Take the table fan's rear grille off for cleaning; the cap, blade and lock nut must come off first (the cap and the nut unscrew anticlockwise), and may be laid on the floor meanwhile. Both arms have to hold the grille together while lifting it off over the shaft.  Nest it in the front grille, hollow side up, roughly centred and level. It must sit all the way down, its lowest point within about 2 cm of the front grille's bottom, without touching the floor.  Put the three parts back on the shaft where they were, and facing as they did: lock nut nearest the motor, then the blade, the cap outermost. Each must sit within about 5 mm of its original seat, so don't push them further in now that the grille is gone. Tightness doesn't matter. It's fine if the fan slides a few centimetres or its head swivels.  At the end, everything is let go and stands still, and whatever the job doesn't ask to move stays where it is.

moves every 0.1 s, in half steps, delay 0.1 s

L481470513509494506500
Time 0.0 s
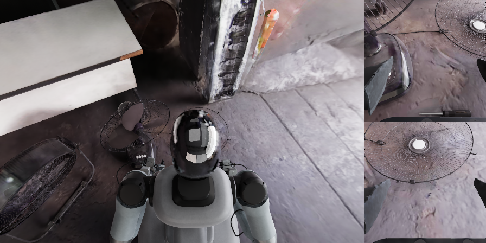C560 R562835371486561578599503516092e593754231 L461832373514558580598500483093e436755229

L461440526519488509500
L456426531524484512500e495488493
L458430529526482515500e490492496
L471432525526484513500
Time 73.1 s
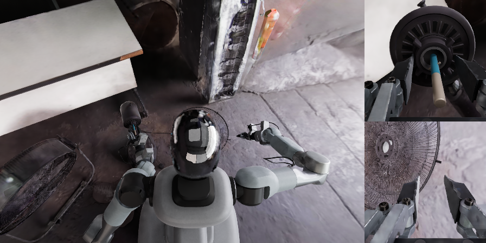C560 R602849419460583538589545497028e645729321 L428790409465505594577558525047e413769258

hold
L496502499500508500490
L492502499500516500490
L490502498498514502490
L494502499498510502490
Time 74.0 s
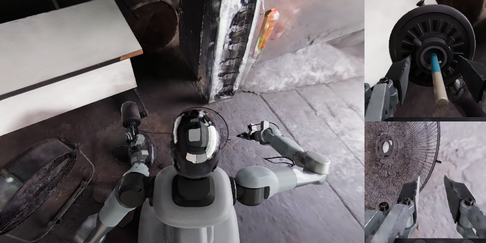C560 R602849419460583538589545497028e645729321 L427790408474505596579558518055e407763257

hold
hold
L509498471
L518496442
L521496441
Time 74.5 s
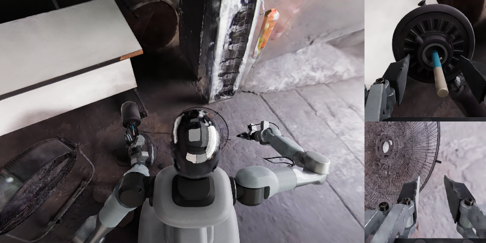C560 R602849419460583538589545497028e645729321 L427790404473505596579559519057e407761254

L522494441
L522492435
L523498439
L507516446497498495518
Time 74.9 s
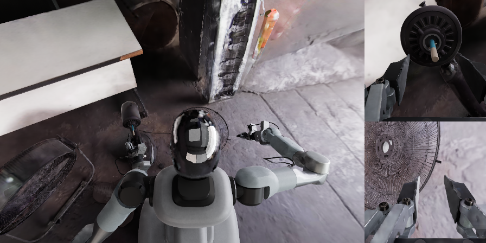C560 R602849419460583538589545497028e645729321 L431790392474505596579559518057e407754246

L496534444495496491518
L490544439493494491514
L493534458495494495505e517486474
L488534461490488486500e528492470
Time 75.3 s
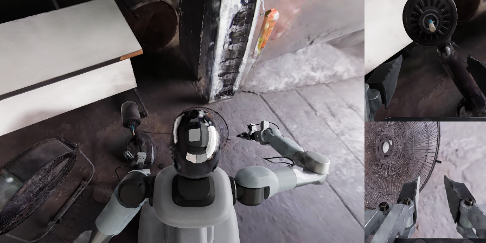C560 R602849419460583538589545497028e645729321 L430795381471509595581556519075e409749240

L480540454486480475500
L485524469491486482500
L483520471491486484500
L474534461486480477500
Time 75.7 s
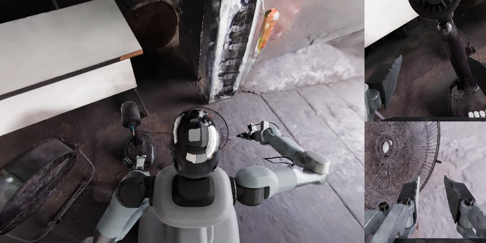C560 R602849419460583538589545497028e645729321 L427803373462522590585546525075e414747234

L474542453482476473500
L473538455484476473500
L473538457484478473500
L471540456482478473500
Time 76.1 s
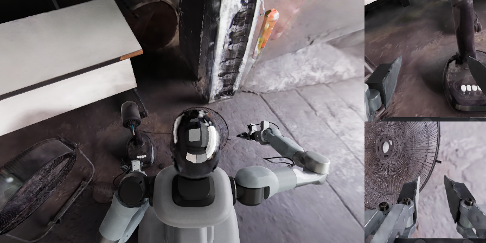C560 R602849419460583538589545497028e645729321 L421813363454542578588532535075e419744229

L469538458484476473500
L471538458484476473500
L470542460484476473500
L470542462484476473500
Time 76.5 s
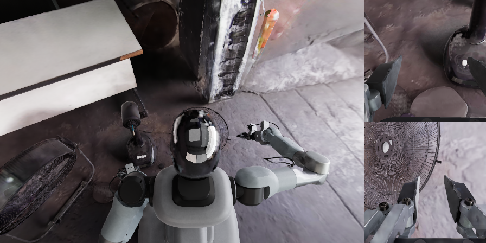C560 R602849419460583538589545497028e645729321 L416821355452559565587520545075e424743226

L470542462484476475500
L470542464484478475500
L469544466484476473500
L467544466484476475500e517522505
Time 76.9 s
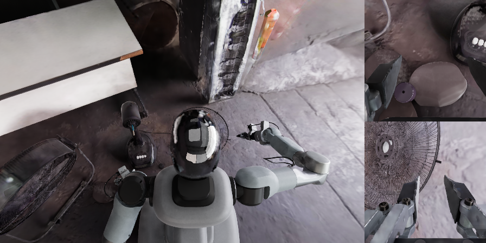C560 R602849419460583538589545497028e645729321 L410833345457578547580508559075e429745225

L467548466484476475500
L467552466484476475500
L467552468484476475500e474520524
L467554468484476475500e454514531
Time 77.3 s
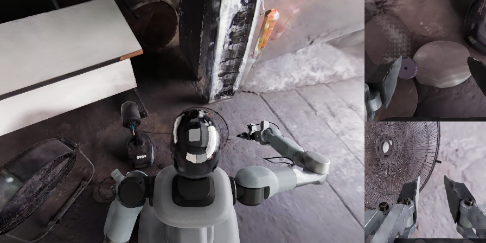C560 R602849419460583538589545497028e645729321 L406842338466589532571502570075e431750227

L464556471482478477500
L469560470482476475500
L470560474484476475500e450516540
L472562473482476475500e433504545
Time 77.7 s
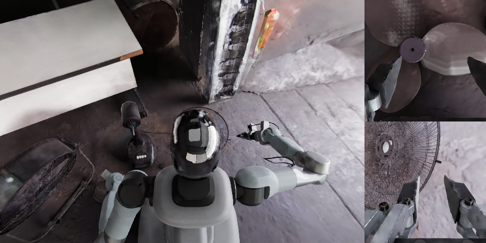C560 R602849419460583538589545497028e645729321 L402854332481597516559498581075e425755234

L472566475482478477500
L477568478483480479500
L479554482488484486500e451496538
L484546489493492493500e442480530
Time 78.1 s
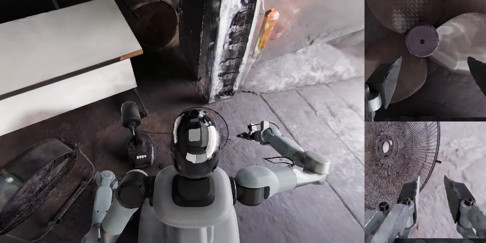C560 R602849419460583538589545497028e645729321 L398867328496600504545499589075e416758242

L490542488
L500540490496498497500
L497532495e473490518
L496526497e466482518
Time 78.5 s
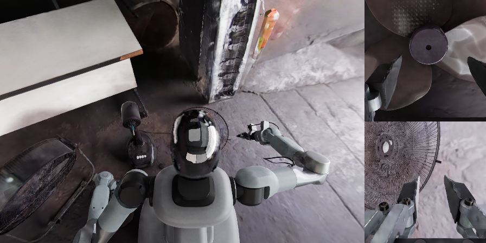C560 R602849419460583538589545497028e645729321 L397874327499600501543500590075e409756247

L495520493
L501518492
L498514498500498498500
L498514500e479490515
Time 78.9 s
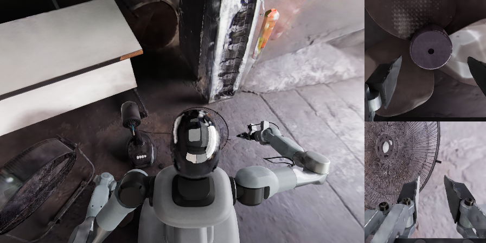C560 R602849419460583538589545497028e645729321 L396878326499600501543500590075e405755249

L500516498e475488518
L496512497
L500506498
hold
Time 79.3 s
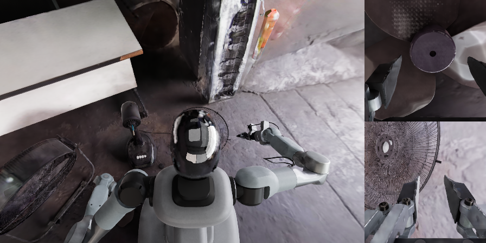C560 R602849419460583538589545497028e645729321 L396881326500600500542500591075e403754251

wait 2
L500512502
L500522500
L500524498
L503520496
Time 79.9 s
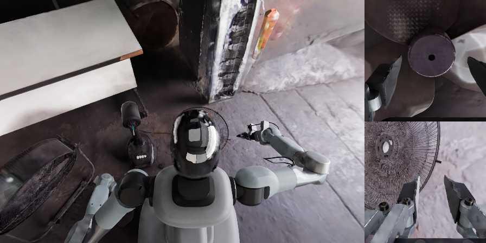C560 R602849419460583538589545497028e645729321 L396884326500600501542499591075e402755252

L502516498e489500514
L500516498e487498516
L498516500
L500514500498498500500
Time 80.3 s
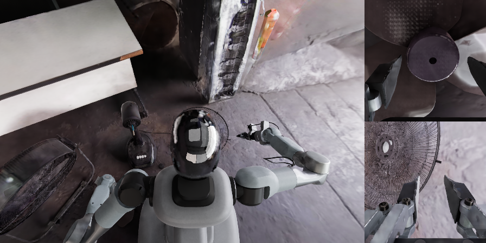C560 R602849419460583538589545497028e645729321 L396887326500600501542499591075e402755254

L500510500498498500460
L500506498500500500460
L503502496500500500460
L503502496500500500460
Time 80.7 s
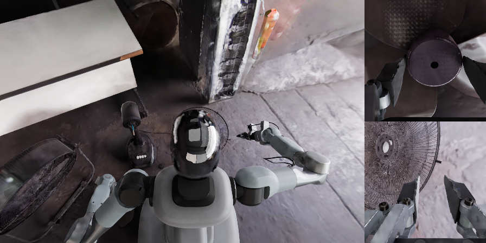C560 R602849419460583538589545497028e645729321 L396888326500600500542500591065e402756255

L503502496500500500460e493496503
L503502496500500500460e493496503
L503502496
L503502496
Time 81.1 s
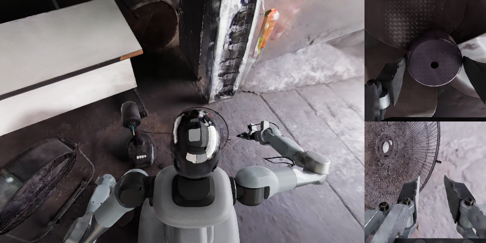C560 R602849419460583538589545497028e645729321 L396888326500600500542500591065e401755255

L503502496
L503502496
L503502496
L503502496
L503502496
L503502496
L503502496
L503472496
L503442496
L502406511508502503490
L506388521517504507490
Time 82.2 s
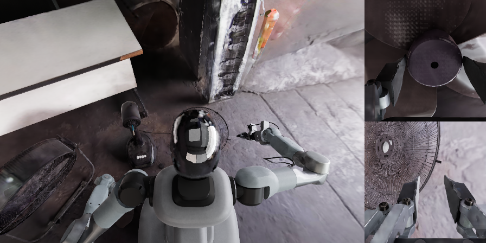C560 R602849419460583538589545497028e645729321 L396881325499600500541500591065e400751251

L521392522527506511490
L526402525534506514490
L536410525536506512490
L538412527536506512490
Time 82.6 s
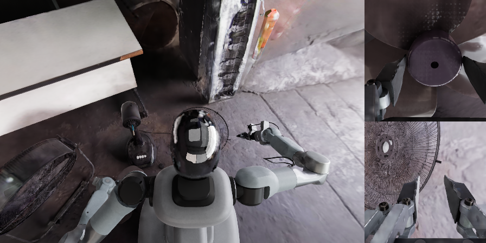C560 R602849419460583538589545497028e645729321 L398861328491598519545487589065e402737239

L539414533536506514490
L542416536536506514490
L546418539536506512490
L551422535534506512490
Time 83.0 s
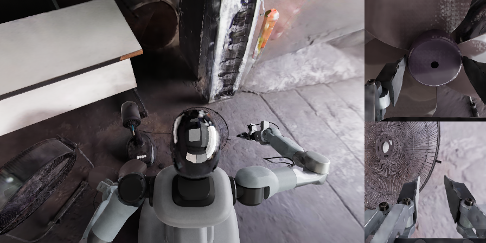C560 R602849419460583538589545497028e645729321 L405845335482588544551470581065e412728227

L550426537534506512490e559482462
L552428542534506512490e559490466
L550430541534504514490
L551430543536506514490
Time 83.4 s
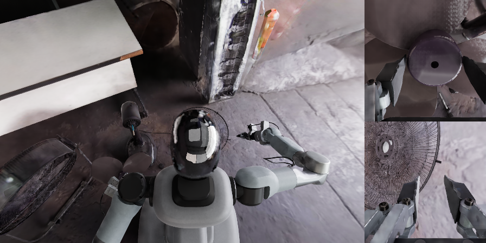C560 R602849419460583538589545497028e645729321 L414830342476572565558457569065e423725219

L553432546536506512490
L549434545534506512490
L546436549534504512490
L544438548534504514490
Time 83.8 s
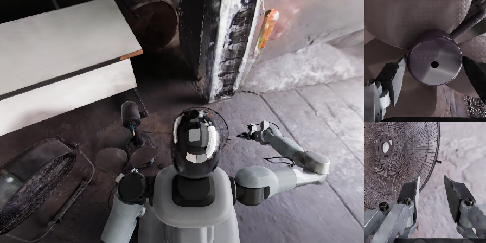C560 R602849419460583538589545497028e645729321 L425814353472547583566447553065e432728217

L542436552534506514490
L539436554534506512490
L533434555536504514490
L531434556536504514490
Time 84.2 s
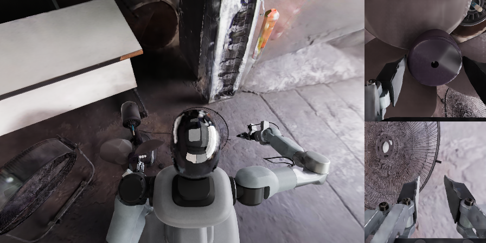C560 R602849419460583538589545497028e645729321 L432803362472526592573443538065e437735217

L519426564529504511490
L510418571521504508490
L502440547513502504490
L499470518508500503490
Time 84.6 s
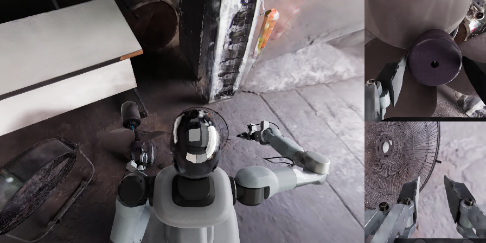C560 R602849419460583538589545497028e645729321 L436790374473507596578443526065e440745221

L498494502
L498494502
L498494502
L498494502
L498494502
L498496502
L500496502
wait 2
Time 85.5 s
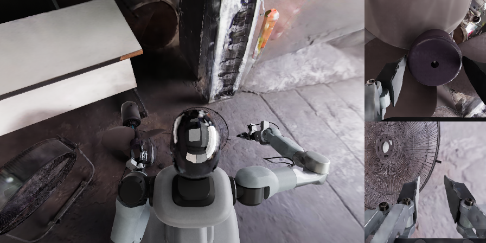C560 R602849419460583538589545497028e645729321 L436788375473505596579443525065e440747222

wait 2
L495500517
L491500531
L490500533
L492506525
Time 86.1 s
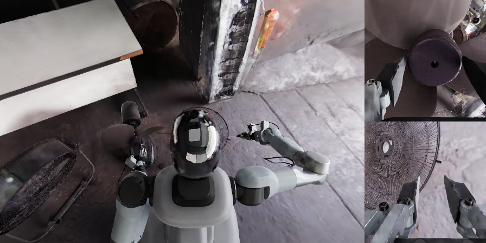C560 R602849419460583538589545497028e645729321 L435787379473505596578443525065e439750224

L493506519e479516517
L493506517e477512514
L497506516
L500508514
